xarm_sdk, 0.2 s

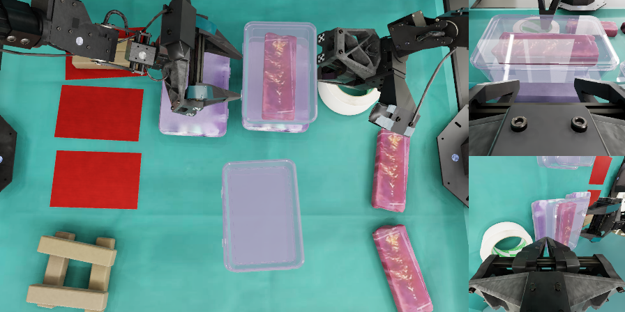R 122 -145 96, 4 57 -82, 4 82 57, 0. L 127 -7 90, -3 -91 -41, -100 3 1, 65. Camera -134 10 680, 21 -3 -98, 0 -100 3
right.set_servo_cartesian([122.0, -144.8, 96.0, 145.3, 0.4, 176.7])
right.set_gripper_position(0)
left.set_servo_cartesian([126.8, -7.0, 89.6, 178.9, -65.6, -90.9])
left.set_gripper_position(844)

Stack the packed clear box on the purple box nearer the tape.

right.set_servo_cartesian([120.3, -145.7, 87.1, 145.3, -0.5, 176.1])
left.set_servo_cartesian([123.9, -16.0, 90.5, 180.0, -67.1, -92.7])
left.set_gripper_position(846)
